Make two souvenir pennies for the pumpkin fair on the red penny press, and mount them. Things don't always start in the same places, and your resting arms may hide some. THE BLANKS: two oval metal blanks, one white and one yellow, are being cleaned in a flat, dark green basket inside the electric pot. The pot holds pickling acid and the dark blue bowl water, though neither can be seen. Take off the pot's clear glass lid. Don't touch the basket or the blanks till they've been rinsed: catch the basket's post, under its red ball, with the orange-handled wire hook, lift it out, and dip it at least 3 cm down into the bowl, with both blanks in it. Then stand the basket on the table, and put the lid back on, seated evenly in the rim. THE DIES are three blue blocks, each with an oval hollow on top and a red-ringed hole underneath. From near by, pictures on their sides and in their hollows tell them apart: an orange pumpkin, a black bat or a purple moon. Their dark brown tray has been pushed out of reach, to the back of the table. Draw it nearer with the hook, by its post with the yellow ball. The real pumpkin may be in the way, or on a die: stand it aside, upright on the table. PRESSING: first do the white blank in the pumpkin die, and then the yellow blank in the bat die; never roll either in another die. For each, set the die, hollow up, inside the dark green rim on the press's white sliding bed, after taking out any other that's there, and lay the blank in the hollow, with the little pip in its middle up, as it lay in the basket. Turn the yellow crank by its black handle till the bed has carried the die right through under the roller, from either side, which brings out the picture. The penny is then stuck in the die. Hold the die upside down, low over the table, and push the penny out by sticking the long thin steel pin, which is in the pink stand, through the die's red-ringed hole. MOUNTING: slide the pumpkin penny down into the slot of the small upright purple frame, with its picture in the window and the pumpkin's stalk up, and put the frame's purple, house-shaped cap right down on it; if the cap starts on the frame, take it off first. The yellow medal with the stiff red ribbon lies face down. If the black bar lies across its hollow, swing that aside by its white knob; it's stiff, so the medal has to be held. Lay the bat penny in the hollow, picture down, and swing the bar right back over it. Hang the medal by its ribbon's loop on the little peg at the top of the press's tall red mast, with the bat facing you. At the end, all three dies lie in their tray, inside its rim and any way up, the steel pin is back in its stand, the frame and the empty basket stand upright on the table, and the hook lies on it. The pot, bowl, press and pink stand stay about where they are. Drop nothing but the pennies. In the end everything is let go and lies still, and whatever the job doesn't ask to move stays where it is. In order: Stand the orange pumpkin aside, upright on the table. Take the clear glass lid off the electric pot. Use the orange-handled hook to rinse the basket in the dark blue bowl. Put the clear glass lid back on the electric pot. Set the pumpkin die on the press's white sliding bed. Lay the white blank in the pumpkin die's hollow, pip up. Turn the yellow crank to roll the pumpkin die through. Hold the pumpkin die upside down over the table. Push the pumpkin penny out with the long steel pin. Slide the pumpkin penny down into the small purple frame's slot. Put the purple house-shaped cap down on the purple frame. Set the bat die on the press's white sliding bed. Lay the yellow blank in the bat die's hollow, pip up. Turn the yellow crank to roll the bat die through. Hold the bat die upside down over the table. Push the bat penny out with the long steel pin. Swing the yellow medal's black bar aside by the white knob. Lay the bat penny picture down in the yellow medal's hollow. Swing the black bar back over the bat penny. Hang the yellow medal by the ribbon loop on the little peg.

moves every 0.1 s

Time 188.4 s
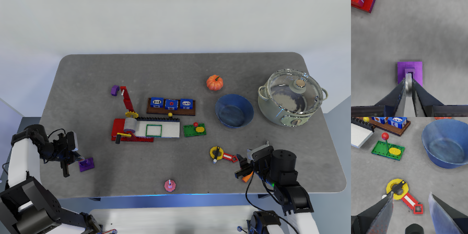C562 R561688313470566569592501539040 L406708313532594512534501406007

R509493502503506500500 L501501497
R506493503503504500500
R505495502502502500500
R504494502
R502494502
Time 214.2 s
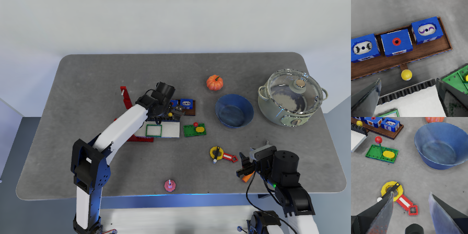C562 R562686314474564572594499535040 L492700367518587546595497469065

L486513532502489501500
L484513530502490501500
L482515530502490501500
L480516531502490502500
L485511524503492502500
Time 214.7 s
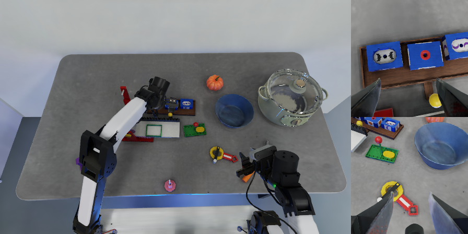C562 R562686314474564572594499535040 L485708378510588547598498482065

L488508520503494501500
L490507520503494501500
L489508521503494501500
L491507517503495501500
L492505515503496501500
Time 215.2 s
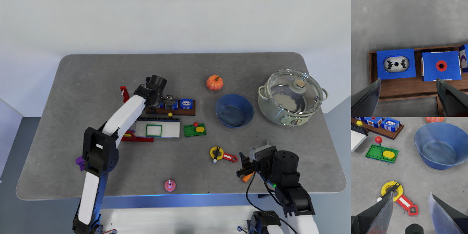C562 R562686314474564572594499535040 L481712383507588547599498488065

L493503514503496501500
L494503514503496501500
L494503513503496501500
L493504512502496502500
L493504511502496502500
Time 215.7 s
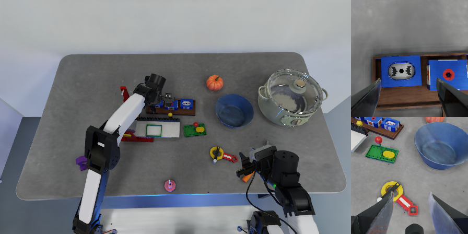C562 R562686314474564572594499535040 L479714386506588547600498492065

L494502509502497501500
L496501507502498501500
L497499507503499501500
L498500506503499501500
L498500506503499501500
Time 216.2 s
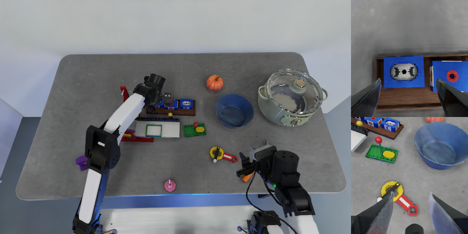C562 R562686314474564572594499535040 L478714386505588547600498493065

L498499507503498501500
L498499506
L499500504
L499500502
hold
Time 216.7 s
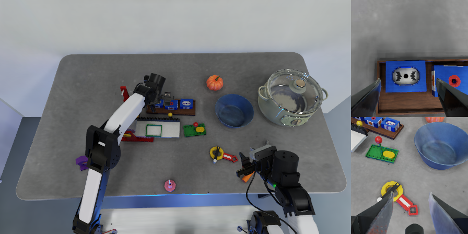C562 R562686314474564572594499535040 L478714388503587549600499494065

hold
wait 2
L500508502
L499514504
L499515504
L499512503
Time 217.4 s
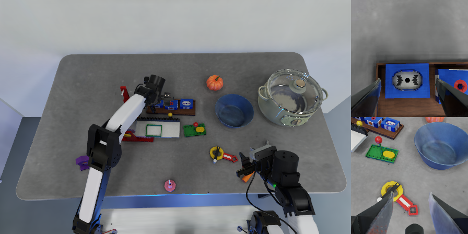C562 R562686314474564572594499535040 L478718389503587550600499495065

L500508502
L500508502
L500508502
L500506501
L501506500
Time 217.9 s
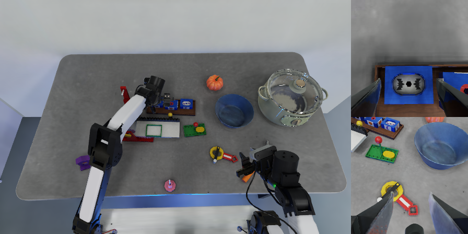C562 R562686314474564572594499535040 L477721391503587550600499496065

L501508499
L501510499
L501509498
L500506498499501500460
L500503499499501500460
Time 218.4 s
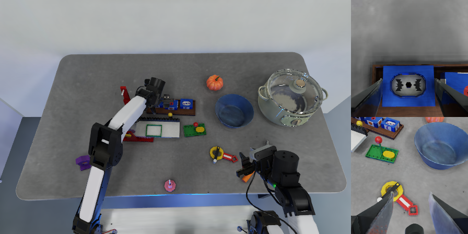C562 R562686314474564572594499535040 L477723391503587550600499496060

L501502499499501500460
L501502499499501500460
L501502499499501500460
L501502499
L501502499
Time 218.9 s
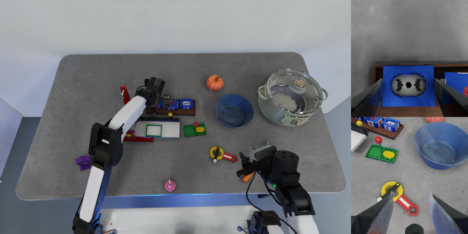C562 R562686314474564572594499535040 L477723391503587550600499495060

L500502499
L500502499
L500502499
L500502499
hold
L500502499
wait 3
L500494499
L500488499
L504471493
L508455488
L518442481503498499490
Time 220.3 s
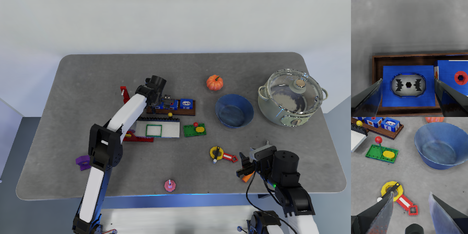C562 R562686314474564572594499535040 L479717386503589545600500492060

L523437477505497498490
L520447471504497499490
L514455468503497499490
L504467467503496499490
L498476466503496499490
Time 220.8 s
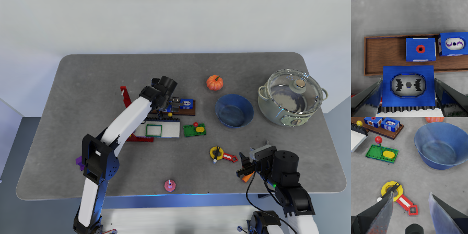C562 R562686314474564572594499535040 L487701370504589545600500492060

L496482479504496499490
L493488482505496499490
L489493478505496498490
L488494475505497498490
L489494477506497497490
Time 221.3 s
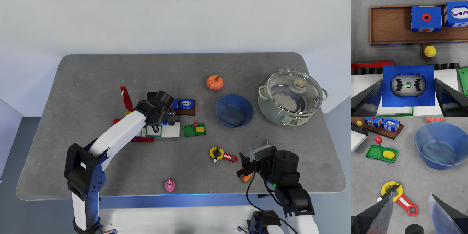C562 R562686314474564572594499535040 L483703356502590545600501493060

L488496477506497498490
L488497477505497498490
L493493488505497498490
L494492492506496498490
L494492491506496498490
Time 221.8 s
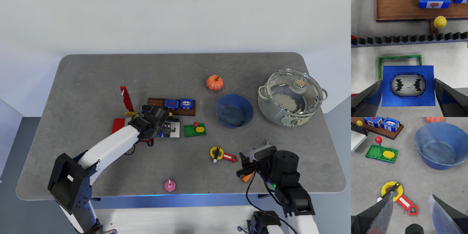C562 R562686314474564572594499535040 L479707345502589545600501493060

L493493490505497498490
L495492494505497498490
L496491496505497498490
L497490497505497498490
L497489499505497498490
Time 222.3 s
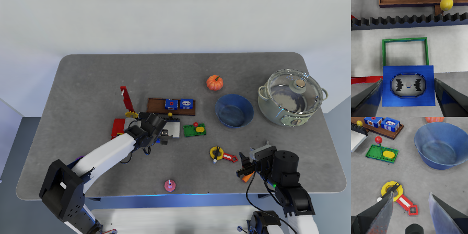C562 R562686314474564572594499535040 L476709339502589545600501494060

L497490500505497498490
L498490499505497498490
L499489501505497498490
L499488505505497498490
L497487508505497498490
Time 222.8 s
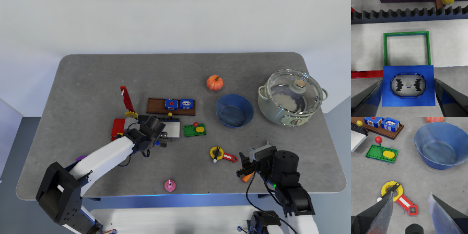C562 R562686314474564572594499535040 L475710338502589545600501494060

L497488508505497498490
L498488507505497498490
L500488506504498498490
L500488506504498498490
L500488506504498498490
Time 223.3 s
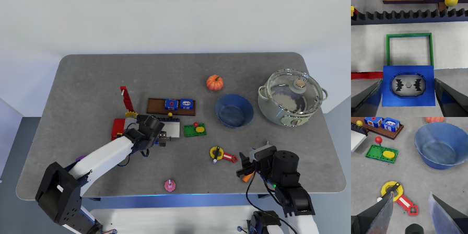C562 R562686314474564572594499535040 L475710338502589546600500495060

L501487505504498498490
L500490505504498499490
L500493504503499500490
L500497502
L501498501
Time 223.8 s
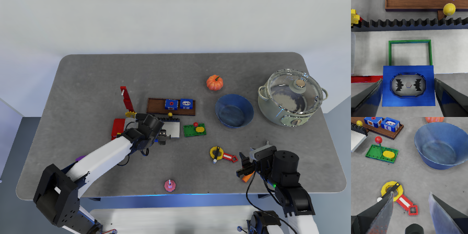C562 R562686314474564572594499535040 L475707339502587549600500496060

hold
hold
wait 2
L502502509498499500490
L503505519496499500490
L502509522495498500490
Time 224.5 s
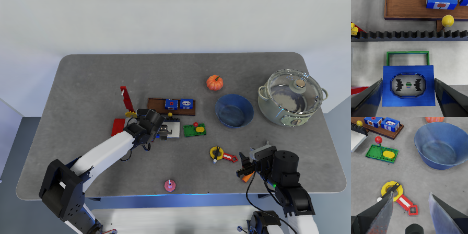C562 R562686314474564572594499535040 L476707345502587549600499498060

L501512518494499500490
L501510510496501500490
L500510504497501500490
L501509501
L501509502
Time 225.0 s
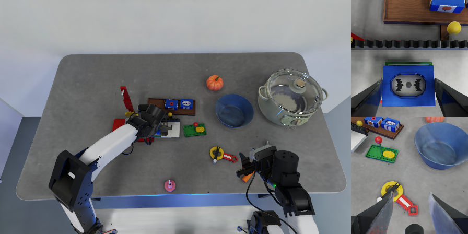C562 R562686314474564572594499535040 L476710349501589545600499499060

L501508501
L500509500
L500511499
L499513498
L499511498500501500490
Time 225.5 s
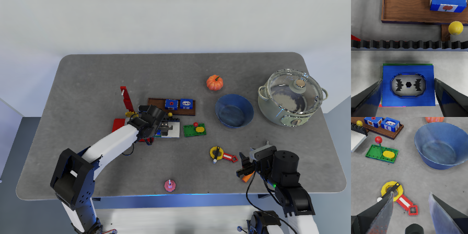C562 R562686314474564572594499535040 L476713350502589546600499499060

L500508499503501500490
L500505500503501500490
L500502500503501500490
L499502499501501501514
L499502499500501501510
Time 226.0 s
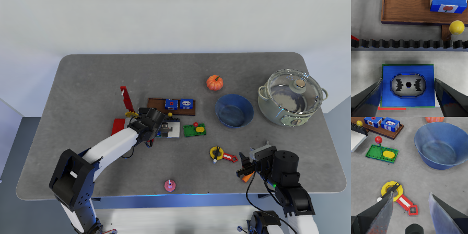C562 R562686314474564572594499535040 L476714350502587550600498499065

L499502499500501501508
L500503498
L499504498
L499503498
L499497498
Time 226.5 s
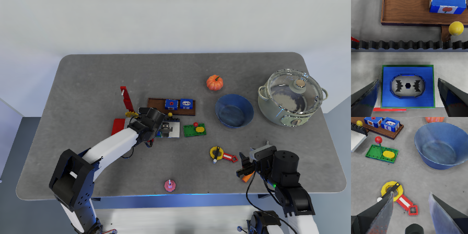C562 R562686314474564572594499535040 L476714350502587550600499498069

L499490498
L500480499
L501473500
L500483499
L499494498
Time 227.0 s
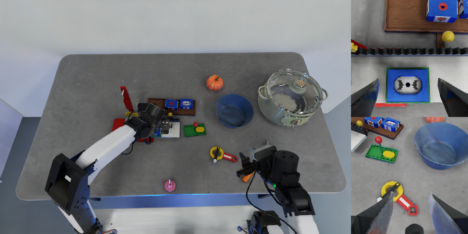C562 R562686314474564572594499535040 L476706350502586550600499498069

L499501498
hold
hold
R496504506499495499493 L493493488502500500467
R492508512498490497493 L486486478505500499467
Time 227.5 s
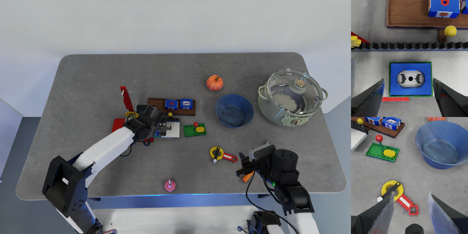C562 R562688315472566570592499538036 L474705347502586551600499498049

R489508515498487496500 L483481475507500499479
R488506516500486496500 L482481476508500499495
R488506516500485496500 L482482474508500500500
R488506516500485496500 L482482475508500500500
R487506517499484496500 L481483476508500500500
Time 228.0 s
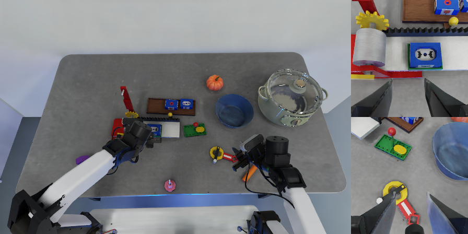C562 R557693322463571560582495557034 L466696333503580560600499497036

R487507517499484496500 L479483476508499500500
R488506515499485496500 L481485478508499500500
R487507516499484496500 L474491485508500500500
R485509518499483496500 L466497490508500500500
R488507513499486497500 L473498496507500500500
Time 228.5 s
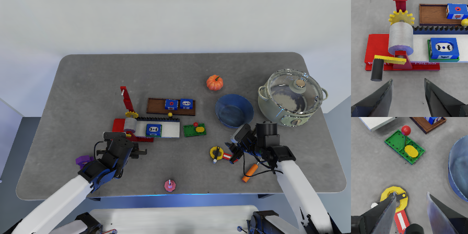C562 R551698329455576547567493574034 L453692324501572570600500498036

R489506512499487497500 L476502503507501499500
R489507513498486497500 L471506507507502499500
R488510513497485497500 L469506509508502499500
R486511515497483496500 L484502507506503499500
R484513517497480495500 L498498504503503499500
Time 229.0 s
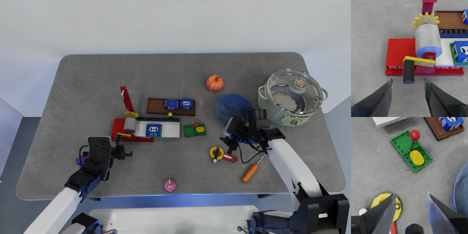C562 R546702337452581534548492587034 L441695326502566575600500498036

R483515518496479495500 L503497502
R483515518496479494500 L502497501
R483515518495478494500 L501497501
R484516517495478494500 L501497501
R491512507496486496500 L501498501
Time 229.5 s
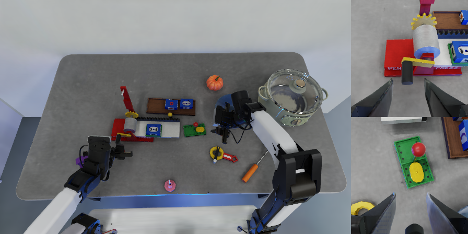C562 R538708347452586515518493598034 L442694326503565576600499497036

R492511505496488497500 L501498501
R492510509496488496500
R491512510496487496500
R495509502496491497500
R496507501496493498500
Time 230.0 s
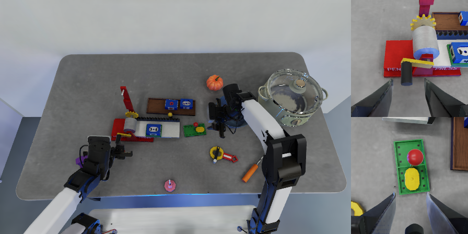C562 R535711352454589505502495600034 L442694326503565576600499497036

R496507502497493498500
R495508502497493498500
R496508501496494498500
R496507501496494498500
R497507501496494498500
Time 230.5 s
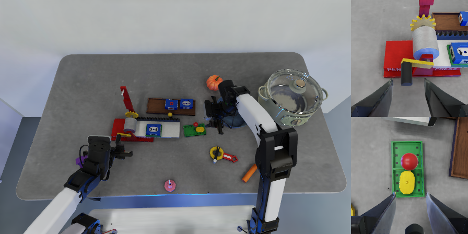C562 R533713355456590500492496600034 L442694326503565576600499497036

R497507500497494498500
R498506498497496498500
R499505497497498499500
R500504496
R500504496
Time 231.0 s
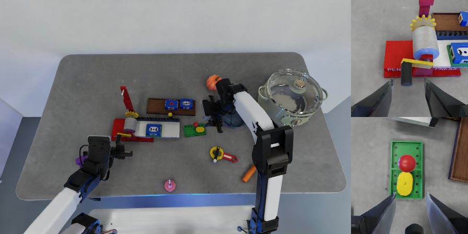C562 R532714356458591498488497599034 L442694326503565576600499497036

R500504496
R500504496
R500503497
R500501498
hold
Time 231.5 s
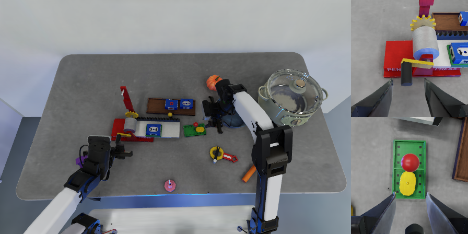C562 R532715355458591496488499599034 L442694326503565576600499497036

hold
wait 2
R496510499500503500500
R493518498500506501500
R491519500501507501500
R493509503502505501500
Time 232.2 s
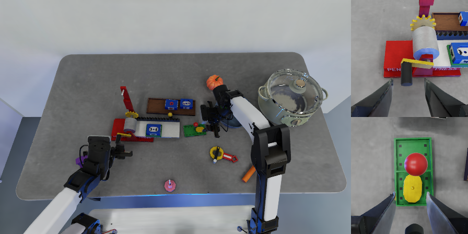C562 R530722354458591496493501600034 L442694326503565576600499497036

R495504503502503500500
R495504502
R495505500
R496506500
R499505501
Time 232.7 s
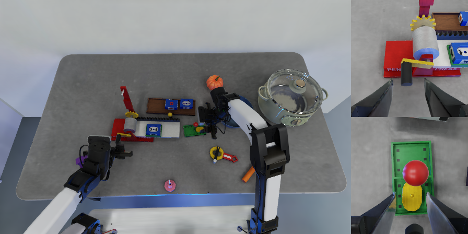C562 R528724354458590498495500600034 L442694326503565576600499497036

R500506502
R500507501
R500509501
R501509501
R501506501501501500466
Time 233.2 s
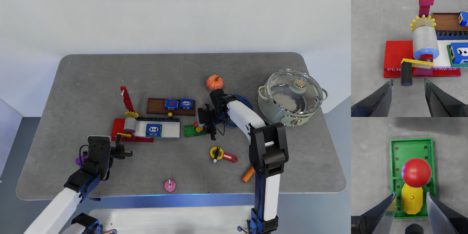C562 R528727353457590498495500600030 L442694326503565576600499497036

R501502501501501500466
R500500502501501499475
R500501502500501499476
R501501502500501499476
hold
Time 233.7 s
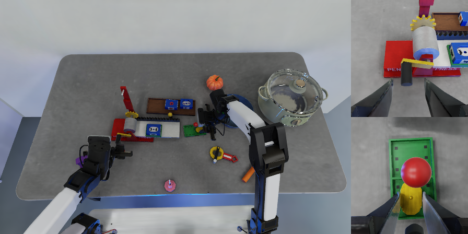C562 R528727354457590498495500600025 L442694326503565576600499497036

hold
hold
hold
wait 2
R500493500
R500485500
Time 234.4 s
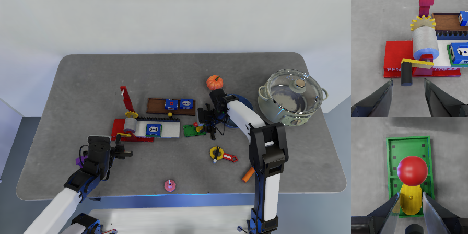C562 R529727354459591499496499600025 L442694326503565576600499497036

R503478499
R507473498
R510470485
R510467471
R499469464500500501490
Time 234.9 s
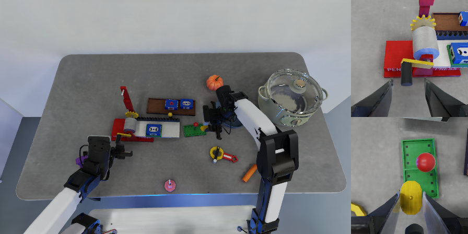C562 R533714349459591499497499600025 L442694326503565576600499497036

R488473463500501501490
R473481477
R464486492500502502490
R469492499500502502490
R469493503499503502490
